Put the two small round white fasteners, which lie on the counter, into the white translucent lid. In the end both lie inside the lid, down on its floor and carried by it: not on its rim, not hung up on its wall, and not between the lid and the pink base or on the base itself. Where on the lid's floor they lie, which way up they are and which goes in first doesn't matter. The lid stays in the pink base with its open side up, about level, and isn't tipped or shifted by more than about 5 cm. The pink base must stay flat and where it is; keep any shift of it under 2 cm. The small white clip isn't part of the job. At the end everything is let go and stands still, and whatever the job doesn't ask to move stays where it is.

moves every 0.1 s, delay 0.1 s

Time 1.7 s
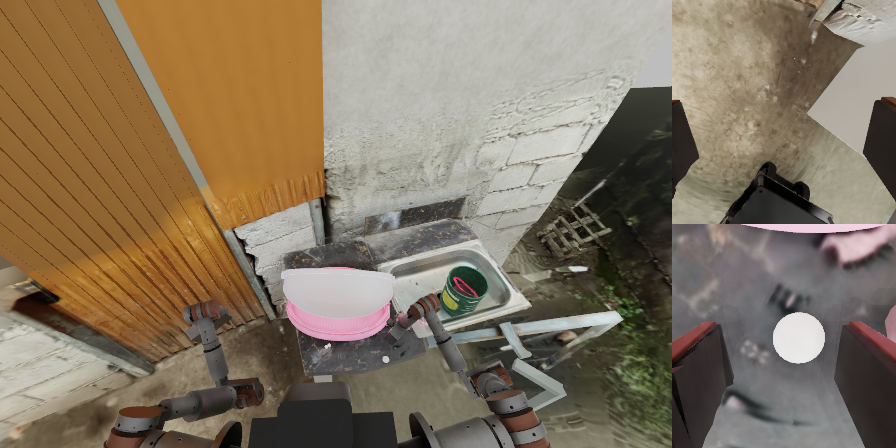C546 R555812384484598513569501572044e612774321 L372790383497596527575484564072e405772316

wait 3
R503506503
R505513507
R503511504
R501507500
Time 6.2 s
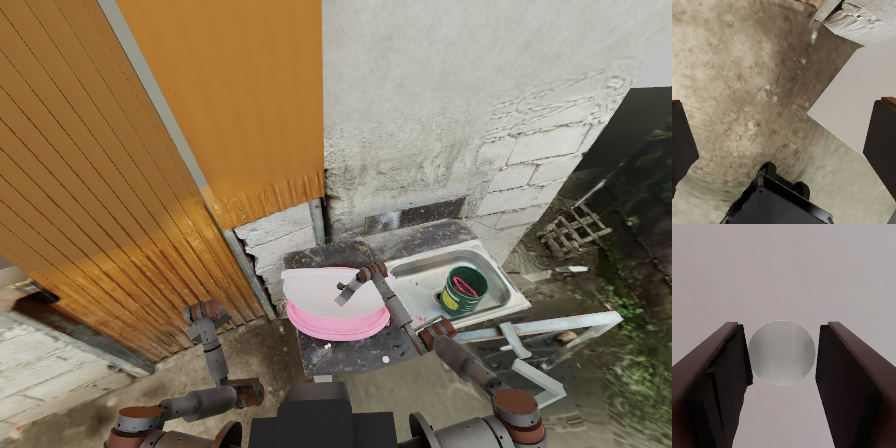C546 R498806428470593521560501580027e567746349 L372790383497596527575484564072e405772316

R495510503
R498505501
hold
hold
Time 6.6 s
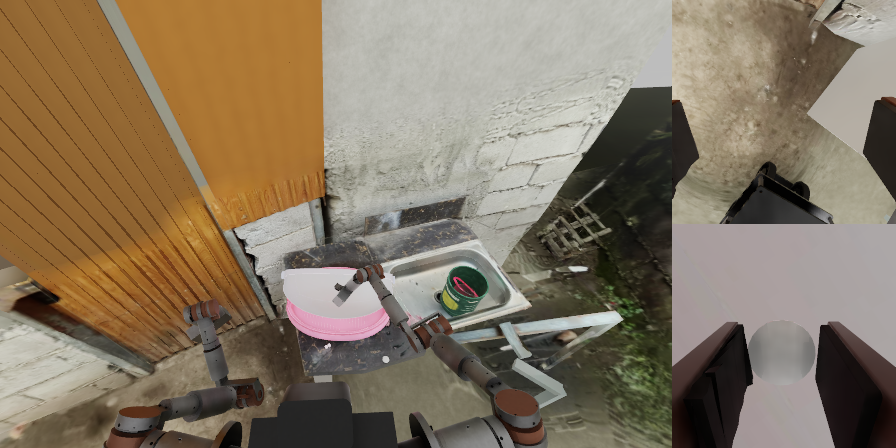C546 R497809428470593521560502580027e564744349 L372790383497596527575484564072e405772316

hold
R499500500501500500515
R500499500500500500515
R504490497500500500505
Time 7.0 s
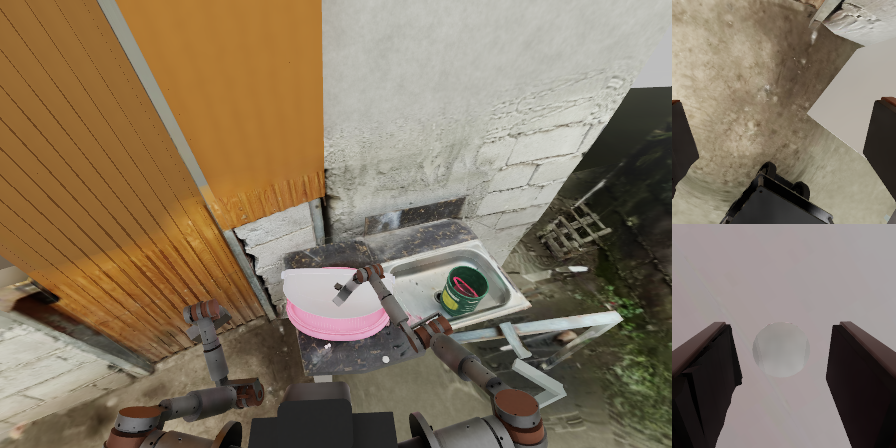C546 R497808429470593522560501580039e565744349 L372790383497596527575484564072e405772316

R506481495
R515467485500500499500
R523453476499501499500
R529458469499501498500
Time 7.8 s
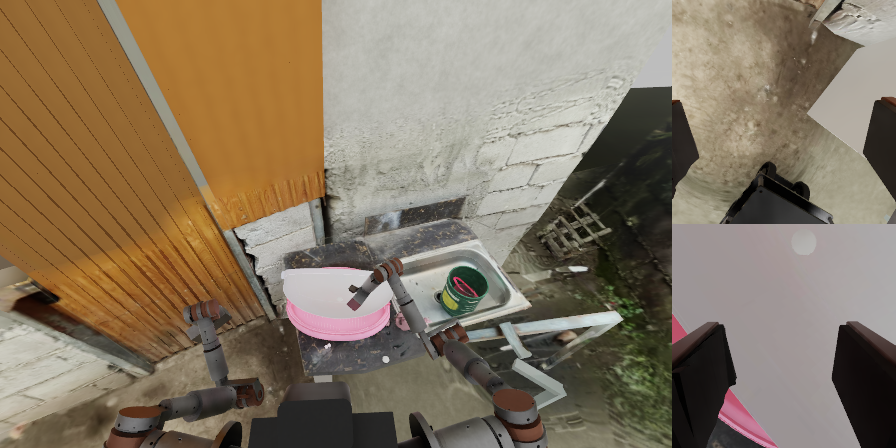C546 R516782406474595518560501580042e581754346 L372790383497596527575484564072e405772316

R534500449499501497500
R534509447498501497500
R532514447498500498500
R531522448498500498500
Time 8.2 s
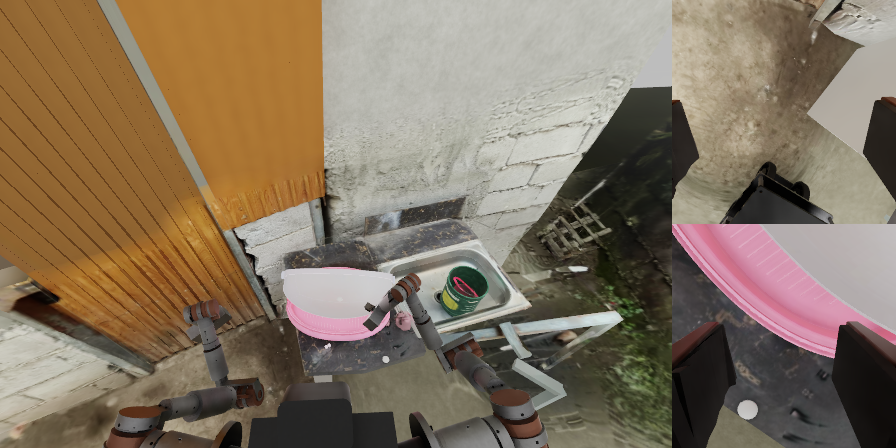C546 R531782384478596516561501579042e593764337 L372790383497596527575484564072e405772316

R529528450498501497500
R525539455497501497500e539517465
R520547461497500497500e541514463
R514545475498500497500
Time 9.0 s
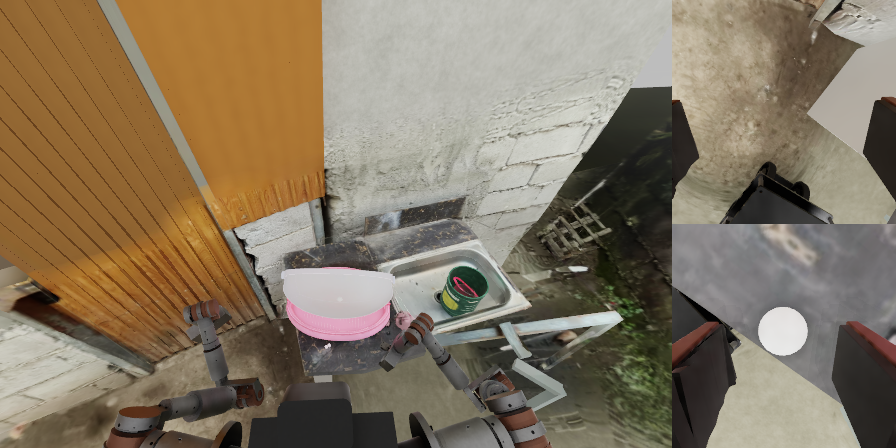C546 R545811360483598512562501578042e614777313 L372790383497596527575484564072e405772316

R500502499e505497503
hold
hold
hold
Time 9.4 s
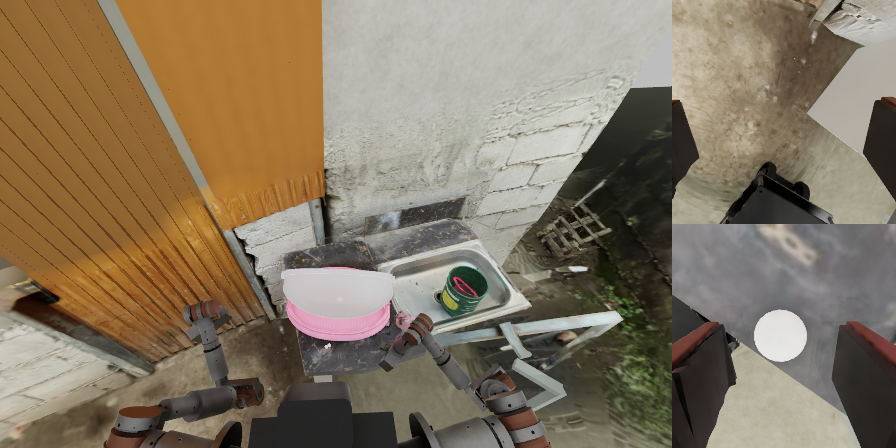C546 R545812360483598512562501578042e615777313 L372790383497596527575484564072e405772316

R498506500
R497512501
R498510500
R500507499
R500504499e506497503
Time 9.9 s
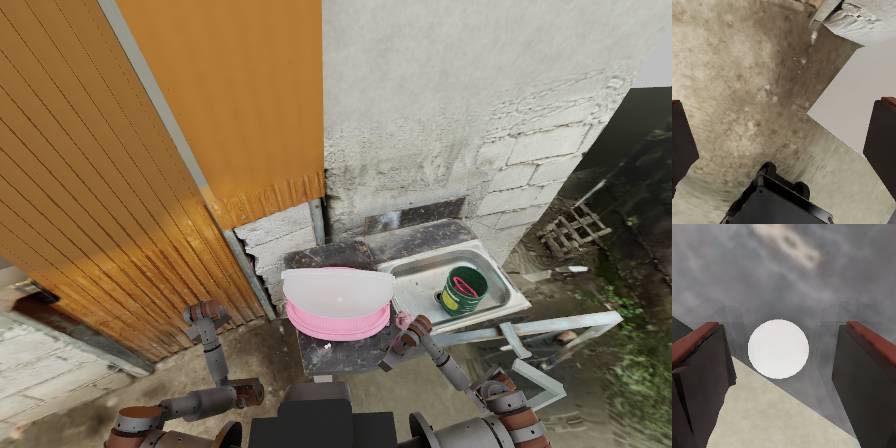C546 R545815360483598512563501578042e616777312 L372790383497596527575484564072e405772316

R500503499e506497504
hold
hold
hold
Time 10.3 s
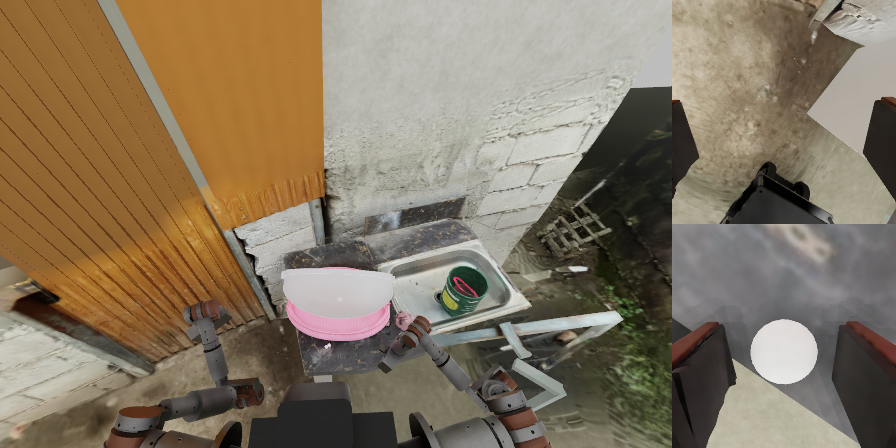C546 R544817360483598512562501578042e617776313 L372790383497596527575484564072e405772316

hold
R500501500
R500502500
R500503500
R500503500
R500501500500500500474
R500500500500500500474e504497504
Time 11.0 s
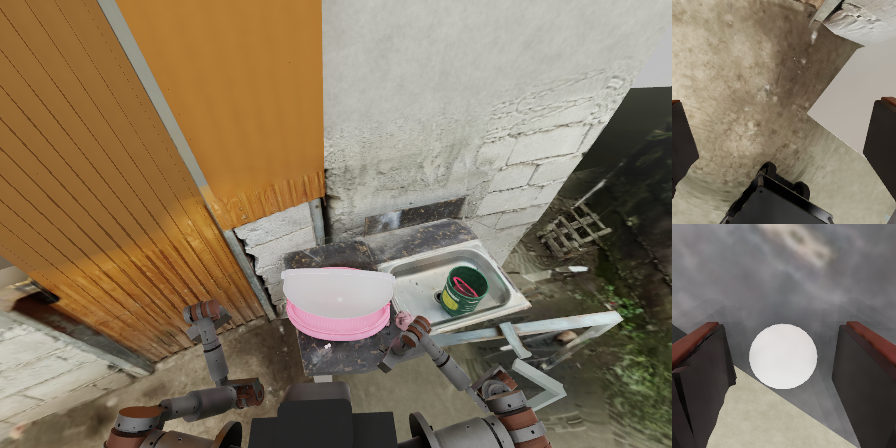C546 R545817361484598513563500578027e617776313 L372790383497596527575484564072e405772316

R502501499500499500489e505497503
R501500500500499500489
R500501500500500500489
hold
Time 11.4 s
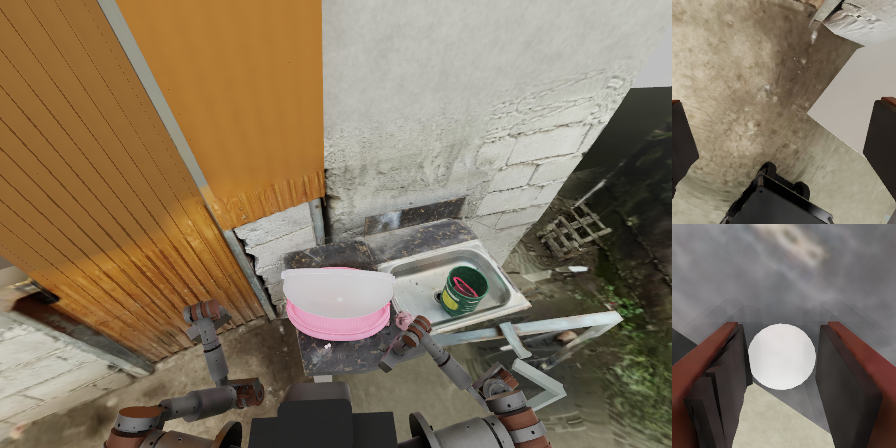C546 R545817361483598513562500578027e618776314 L372790383497596527575484564072e405772316

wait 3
R500489500
R500479501
R496460510
R493445517501500501490
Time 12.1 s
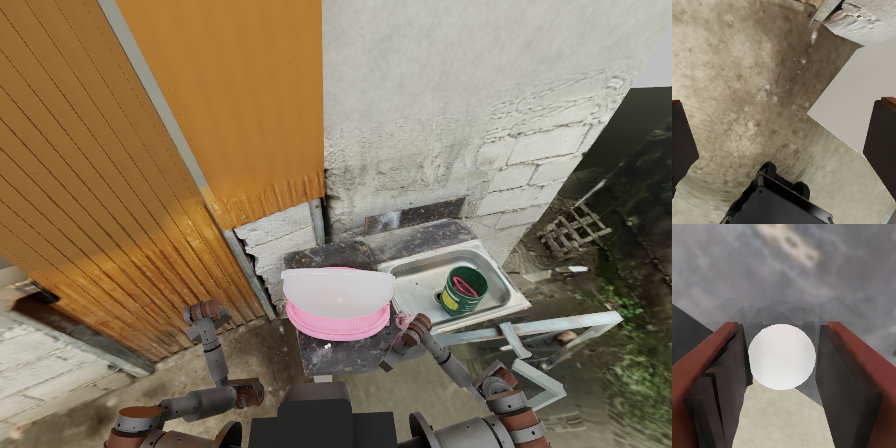C546 R545808361484598511562501578027e615773320 L372790383497596527575484564072e405772316

R487444531503500503490
R485449539503499503490e481474546
R482457546503499503490e481471544
R480464551503500502490
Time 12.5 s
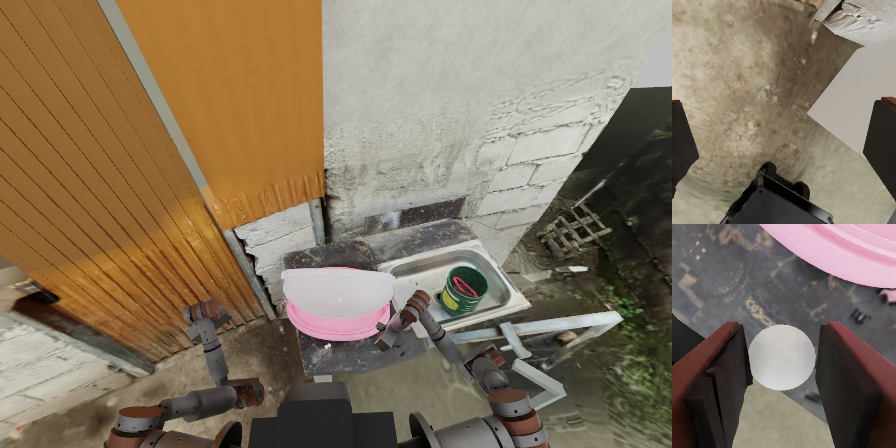C546 R539787376480597514561501579027e606764336 L372790383497596527575484564072e405772316

R478475555502500502490
R476484557502499503490
R476495557502499502490
R475505556502500502490
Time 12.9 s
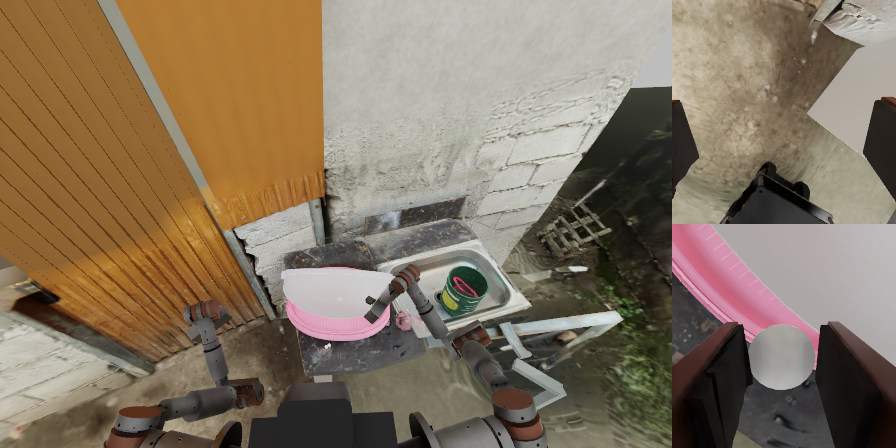C546 R528780400477596517561501580027e596754348 L372790383497596527575484564072e405772316

R475516552502500502490
R475527548501499502490
R477535539501499502490
R480540530501500502490
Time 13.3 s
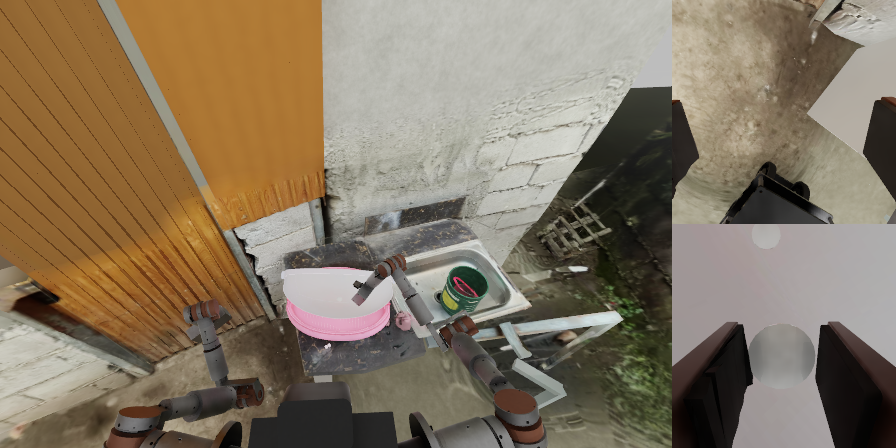C546 R516791421473594519560501580027e585748352 L372790383497596527575484564072e405772316

R485536519
R488532511
R492521507
R496512502
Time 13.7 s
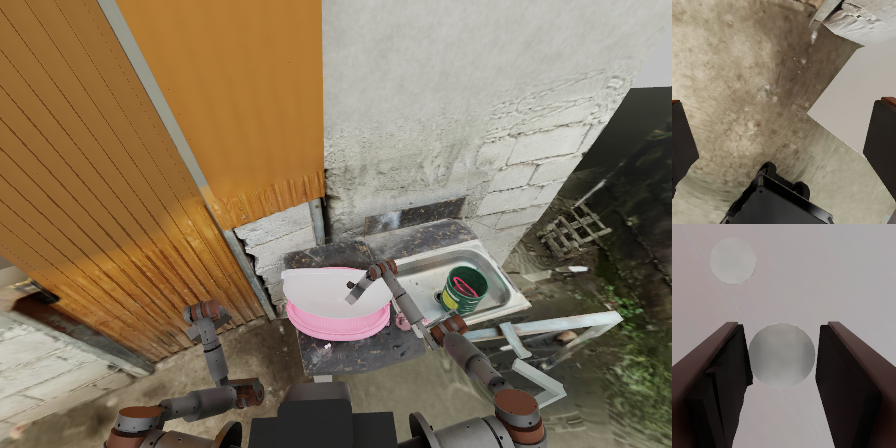C546 R511804427472594519560501580027e579747352 L372790383497596527575484564072e405772316

R498505501
hold
hold
hold
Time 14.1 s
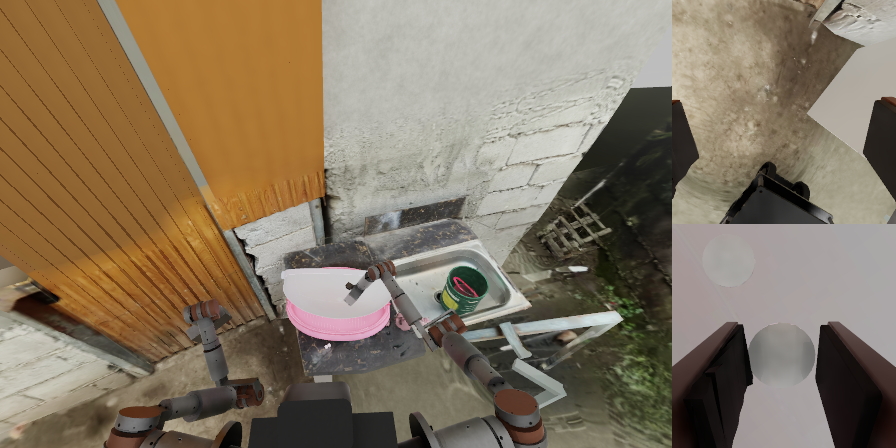C546 R511806428472594519560501580027e577747352 L372790383497596527575484564072e405772316

R500500500500500500540
R500499500500500500540
R502490497500500500527
R504480494500500500505
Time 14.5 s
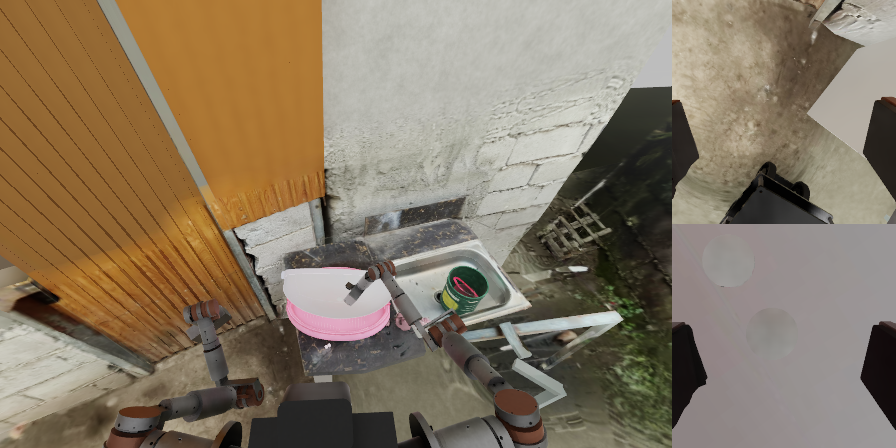C546 R510804427472594519560501580070e579747352 L372790383497596527575484564072e405772316

R510465483
R516452473
R521453467
R523456464
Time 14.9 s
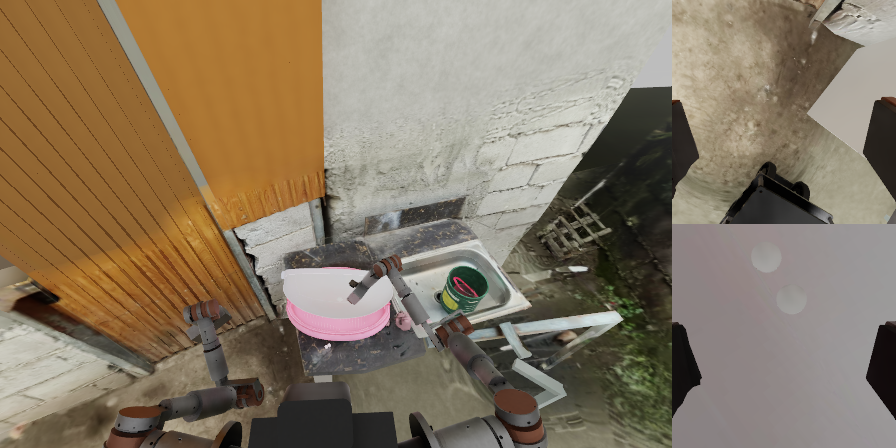C546 R517785417472594519560501580071e586749352 L372790383497596527575484564072e405772316

R518470473
R512482483
R505492492
R501499499
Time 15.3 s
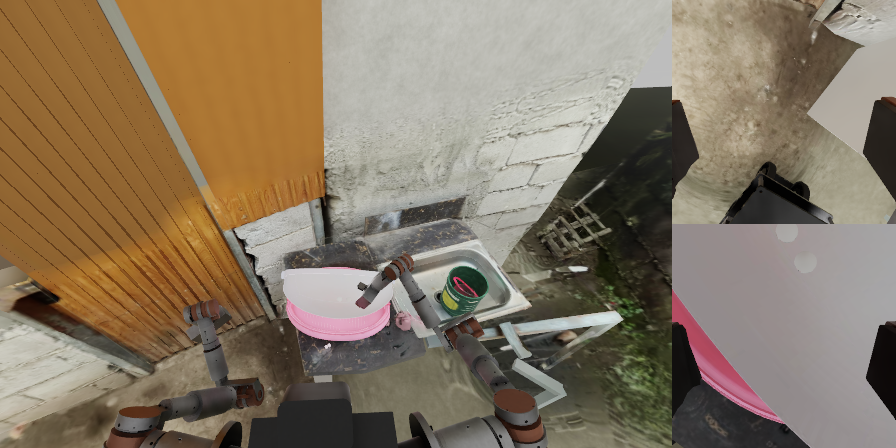C546 R522776408472594520560501580071e592750351 L372790383497596527575484564072e405772316

hold
hold
hold
hold
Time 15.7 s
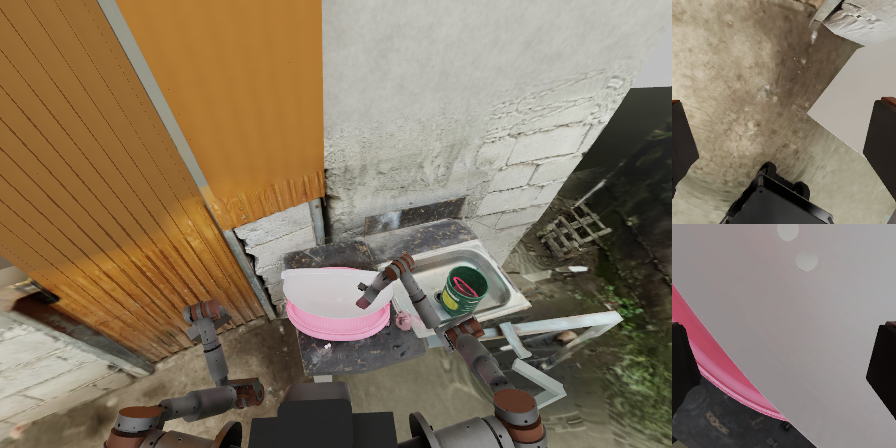C546 R523776408472594520560501580071e592750351 L372790383497596527575484564072e405772316

hold
hold
hold
hold
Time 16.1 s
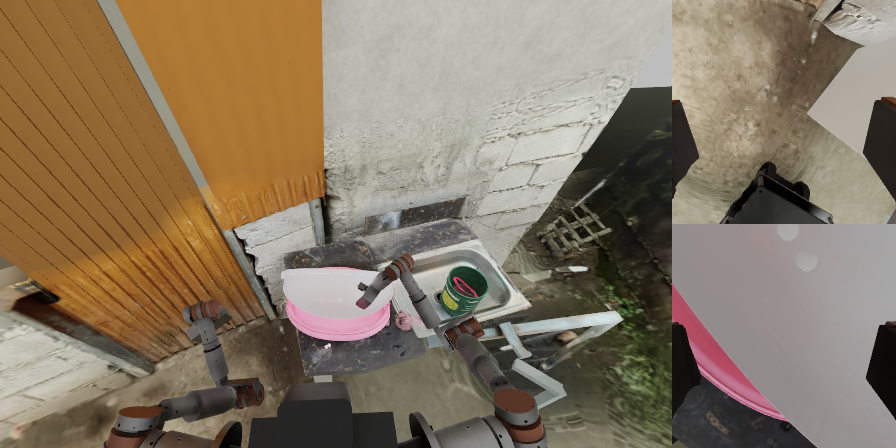C546 R523776408472594520560501580071e592750351 L372790383497596527575484564072e405772316

hold
hold
hold
hold
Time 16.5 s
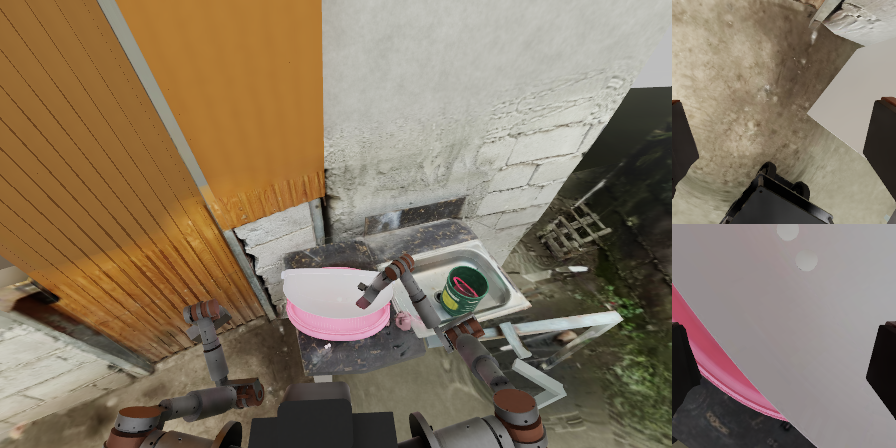C546 R523776408472594520560501580071e592750351 L372790383497596527575484564072e405772316

done
